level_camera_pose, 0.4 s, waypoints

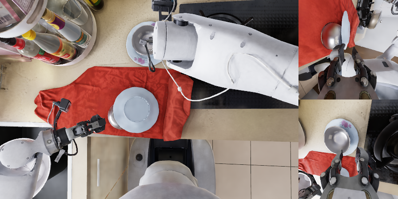R -28 602 211, -18 92 34, 98 19 0, 40. L -240 592 -68, 82 47 33, 43 -88 17, 19. Camera 700, -12 99 2, 99 12 0
R493650303482592534598519500040 L440648233582547533543412517019

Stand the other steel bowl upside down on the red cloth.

R491662307483592534598518500040 L440648233582547533543412517020
